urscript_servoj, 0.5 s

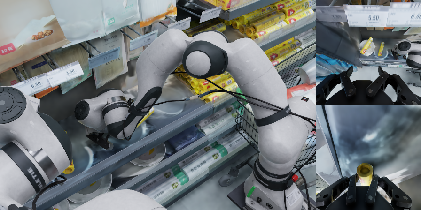R joints 15 45 22 -99 -56 115 -35, 562 -75 24, 16 -55 -82, 97 26 2, 46. L joints 9 -64 3 -163 -3 128 10, 353 361 412, 51 1 -86, 2 -100 -1, 89. Camera -264 384 1052, 58 -45 -68, -61 -79 0
servoj([0.2653, 0.7898, 0.3793, -1.7321, -0.9839, 2.0064, -0.6117]) # right
rq_move(124) # right
servoj([0.1562, -1.1241, 0.0514, -2.8384, -0.0459, 2.2408, 0.1772]) # left
rq_move(2) # left

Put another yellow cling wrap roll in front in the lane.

servoj([0.2443, 0.4610, 0.2981, -2.0530, -1.1774, 2.1336, -0.2954]) # right
rq_move(239) # right
